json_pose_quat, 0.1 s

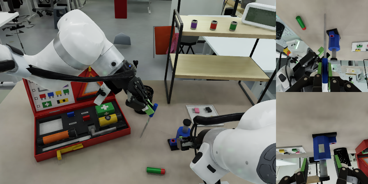R 319 -170 79, 70 12 -71, -16 99 1, 62. L 357 -35 175, -23 -65 -73, 97 -24 -8, 12. Camera -83 26 582, 79 -4 -61, -2 -100 3
{"right": {"position": [0.319, -0.170, 0.079], "rotation": [0.382, -0.075, 0.921, 0.036], "gripper": 0.062}, "left": {"position": [0.357, -0.035, 0.175], "rotation": [0.194, 0.724, 0.583, -0.313], "gripper": 0.012}}

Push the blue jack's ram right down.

{"right": {"position": [0.318, -0.170, 0.079], "rotation": [0.381, -0.075, 0.921, 0.036]}, "left": {"position": [0.356, -0.066, 0.178], "rotation": [0.240, 0.724, 0.535, -0.364], "gripper": 0.000}}
